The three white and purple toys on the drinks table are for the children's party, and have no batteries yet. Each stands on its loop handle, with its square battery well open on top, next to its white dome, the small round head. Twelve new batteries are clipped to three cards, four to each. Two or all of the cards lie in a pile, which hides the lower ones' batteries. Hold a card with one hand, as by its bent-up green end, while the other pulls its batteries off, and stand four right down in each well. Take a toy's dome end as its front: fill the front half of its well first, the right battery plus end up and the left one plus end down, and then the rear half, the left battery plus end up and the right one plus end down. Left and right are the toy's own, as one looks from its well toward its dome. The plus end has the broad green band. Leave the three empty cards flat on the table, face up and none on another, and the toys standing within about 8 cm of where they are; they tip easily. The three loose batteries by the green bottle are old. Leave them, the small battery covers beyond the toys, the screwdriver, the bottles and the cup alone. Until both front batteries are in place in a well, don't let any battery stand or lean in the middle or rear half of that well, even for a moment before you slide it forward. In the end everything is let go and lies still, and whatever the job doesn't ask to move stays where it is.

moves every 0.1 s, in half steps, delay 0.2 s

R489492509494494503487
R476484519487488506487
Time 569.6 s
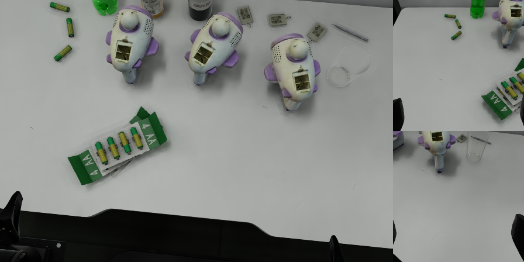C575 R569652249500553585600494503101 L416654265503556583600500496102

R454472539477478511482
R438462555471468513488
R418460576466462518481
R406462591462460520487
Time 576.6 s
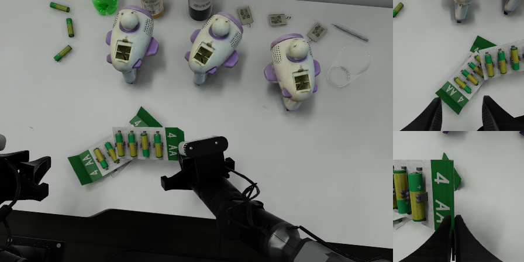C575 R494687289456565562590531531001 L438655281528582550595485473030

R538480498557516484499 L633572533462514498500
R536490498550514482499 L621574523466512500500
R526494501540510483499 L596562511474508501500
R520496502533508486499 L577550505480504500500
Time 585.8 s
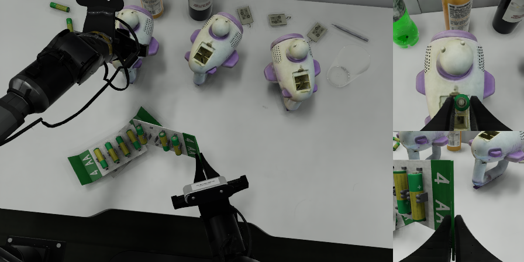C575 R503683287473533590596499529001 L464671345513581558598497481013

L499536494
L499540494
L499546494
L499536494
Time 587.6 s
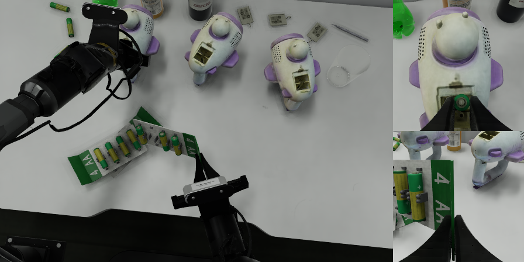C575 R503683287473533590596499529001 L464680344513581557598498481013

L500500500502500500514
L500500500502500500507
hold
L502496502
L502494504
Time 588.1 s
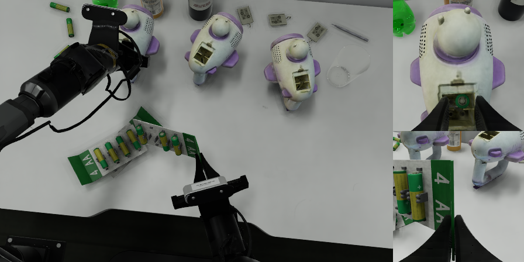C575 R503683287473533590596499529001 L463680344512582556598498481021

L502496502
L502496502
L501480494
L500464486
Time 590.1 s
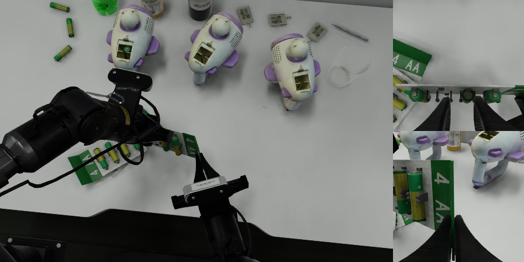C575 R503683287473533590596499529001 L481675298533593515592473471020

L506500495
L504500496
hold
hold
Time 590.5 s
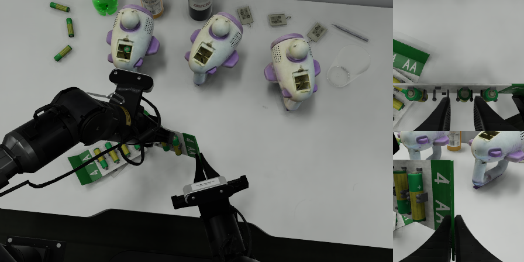C575 R503683287473533590596499529001 L482675297534593514591472470020

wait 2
L504514500
L510528497
L514538496
L511540495
L509534495
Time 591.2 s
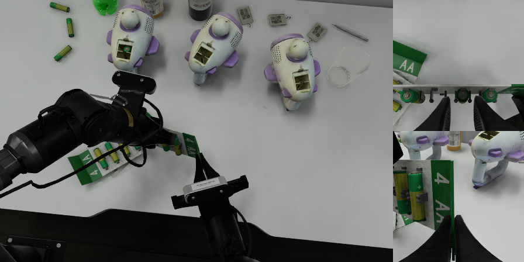C575 R503683287473533590596499529001 L483677297534593514591472469020

L506528495
L504516498
L502508500
L500504500
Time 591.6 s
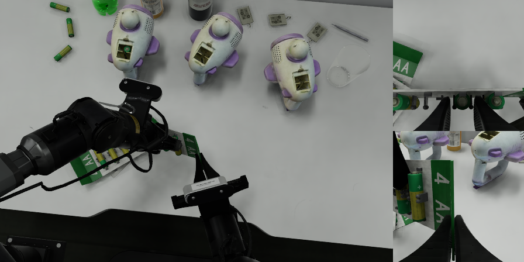C575 R503683287473533590596499529001 L484682296534593514591472469020

L500504500
L500504500
hold
hold
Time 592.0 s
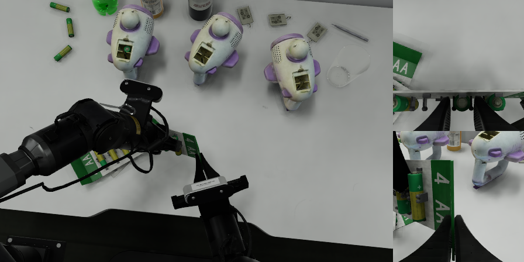C575 R503683287473533590596499529001 L485682295534593514591472468020

hold
L500500500500500500480
L500500500500500500480
L498500502500500500488
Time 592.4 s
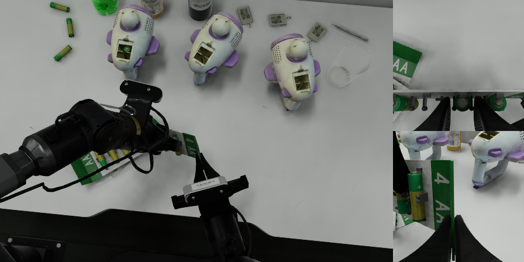C575 R503683287473533590596499529001 L485683295534593514591472469016

L498500502500500500488
L498500502500500500488
L496498496
L493496491
L492494485
L490490479
L481470476
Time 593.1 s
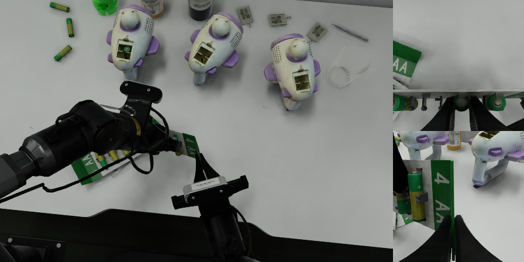C575 R503684287473534590596499529001 L485683295534593514591471469013

L475452475
L466426502511496507490
L459408533523490511490
L452408578536484516490
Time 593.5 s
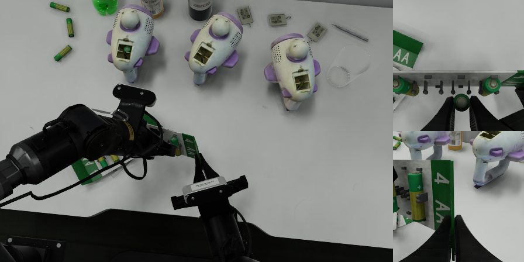C575 R502684287473534590596499529001 L482679292534593514591471471013

L446416609542482517490
L440440629542482517490
L435460640540482518490
L438484644536484516490
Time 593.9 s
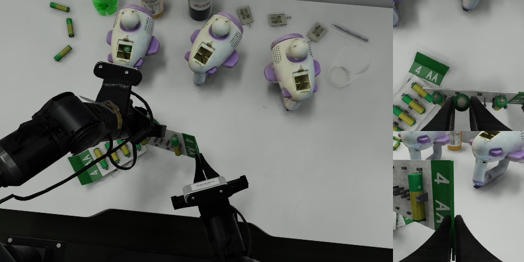C575 R503683287473534590596499529001 L476667304525591532595483474013

L442498645534486514490
L449506635529488511490
L453510622525492509490
L462510595519496506490
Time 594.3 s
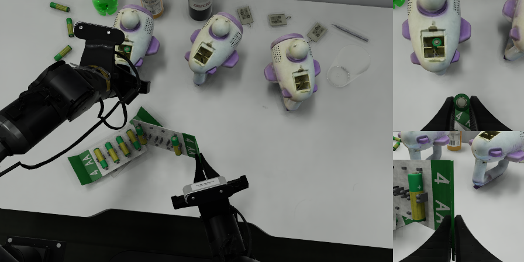C575 R503683287473533590596499529001 L466666325514586549598496481012

L470508574515498504490
L483498546510500503490
L493490527508502501490
L498484516506502501490
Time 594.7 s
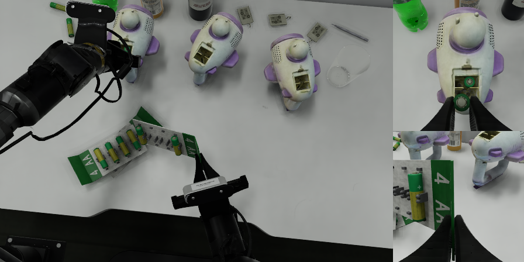C575 R503683287473533590596499529001 L460671339509583555599499485012

L499482512506504501490
L499484510
L497484510
L499486508
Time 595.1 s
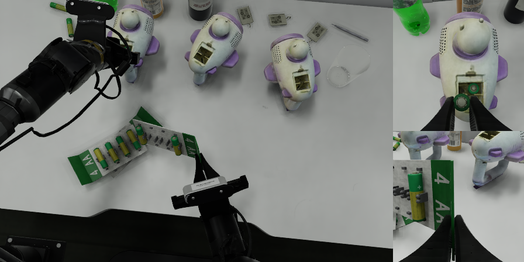C575 R503683287473533590596499529001 L459671341509582556599500485012

L501490506
L500494502
L500496502
hold
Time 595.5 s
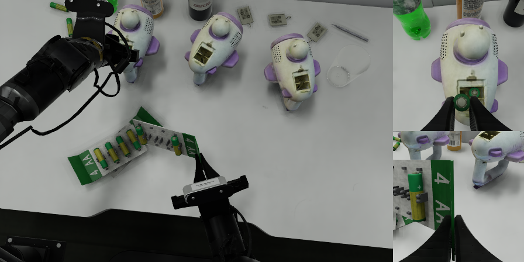C575 R503683287473533590596499529001 L459670342509581557599500484012

hold
L499500506500500500504
L500502514
L500504518
L502510520
L503516512
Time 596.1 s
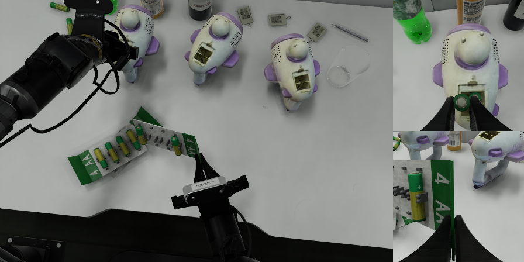C575 R503683287473533590596499529001 L459669343509581558599501483012

L503520506
L504524500
L504526498
L502530496
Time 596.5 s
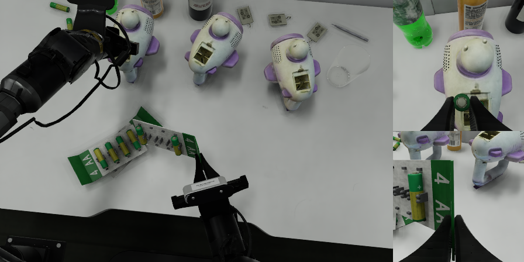C575 R503683287473533590596499529001 L459670346509580559598501483012

L500534496
L501534494
L505532493
L505536493
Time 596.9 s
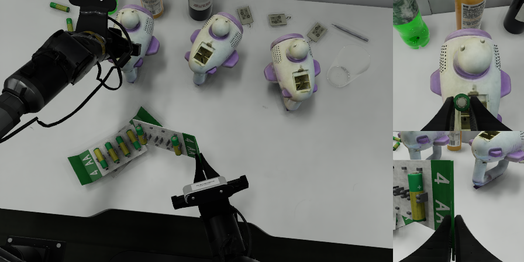C575 R503683287473533590596499529001 L460672346510580559598501482012

L505540493
L505544491
L503544492
L503534492
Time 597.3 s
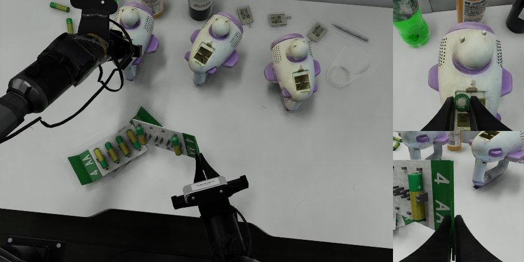C575 R503683287473533590596499529001 L460675347510580559599500483012

L503524492
L501518492
L501516490
L501516490
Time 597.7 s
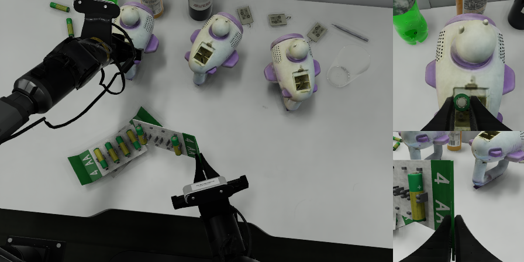C575 R503683287473533590596499529001 L460677347509580559599501483012

L501514492
L501512494
L501508494
L500504496
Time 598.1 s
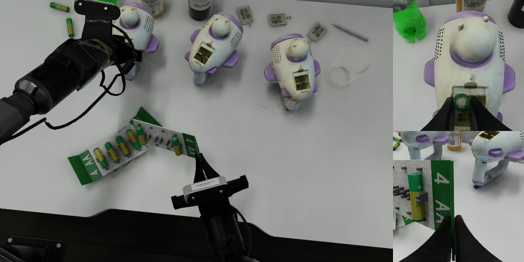C575 R503683287473533590596499529001 L460678346510580559599500484012

hold
hold
hold
L500500500500498502514
L500500500500498502507
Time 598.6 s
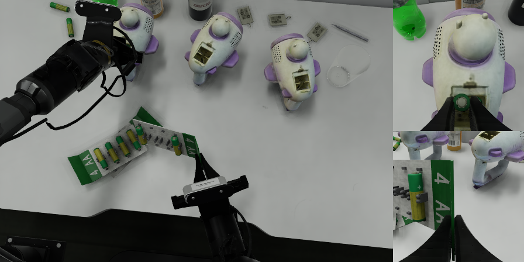C575 R503683287473533590596499529001 L460679346509581558599500484012

L498500500
hold
hold
hold
